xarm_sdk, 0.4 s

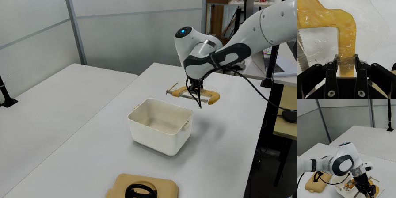R 528 -238 152, -7 -35 -93, 4 -94 35, 38. Camera 138 710 787, 49 -67 -55, -83 -55 -7
arm.set_servo_cartesian([528.3, -238.4, 151.6, 159.4, 4.7, 0.8])
arm.set_gripper_position(366)

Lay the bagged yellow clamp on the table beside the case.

arm.set_servo_cartesian([500.2, -271.9, 108.5, 160.2, 3.6, -0.3])
arm.set_gripper_position(0)
